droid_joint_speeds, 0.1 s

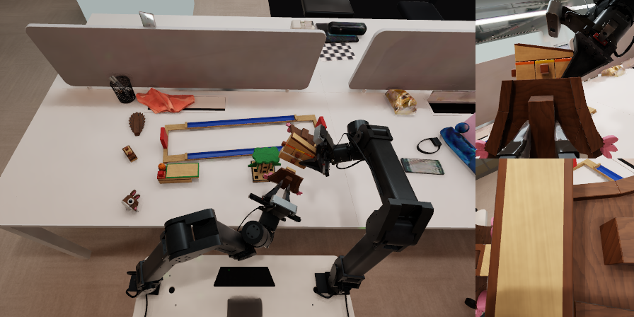R joints -6 99 89 -74 -59 -65, 345 -191 216, 13 85 -51, 91 -31 -27, 31. L joints -72 120 52 90 -45 32, 255 -120 200, 87 -42 24, -37 -90 -24, 22. Camera -93 41 915, 53 -2 -85, 0 -100 2

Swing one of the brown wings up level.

[0.00, 0.00, 0.00, 0.00, 0.00, 0.00, 1.00, 0.00, 0.03, 0.01, 0.02, 0.00, 0.00, 1.00]
